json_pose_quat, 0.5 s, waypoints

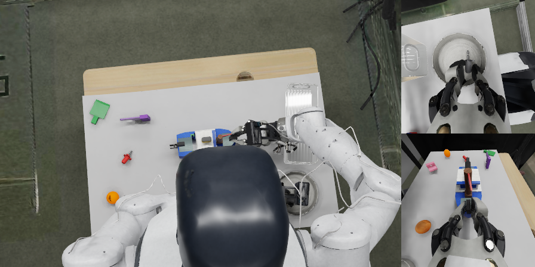R 322 -94 98, -1 94 -35, 100 1 0, 11. L 118 -254 43, -12 -66 -74, -99 17 0, 13. Camera 93 29 1625, 16 -1 -99, -9 -100 0
{"right": {"position": [0.322, -0.094, 0.098], "rotation": [0.403, -0.580, -0.584, -0.400], "gripper": 0.011}, "left": {"position": [0.118, -0.254, 0.043], "rotation": [0.276, 0.602, -0.714, 0.229], "gripper": 0.013}}

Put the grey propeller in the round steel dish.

{"right": {"rotation": [0.403, -0.580, -0.584, -0.401], "gripper": 0.000}, "left": {"position": [0.117, -0.257, 0.028], "rotation": [0.275, 0.602, -0.714, 0.229], "gripper": 0.000}}
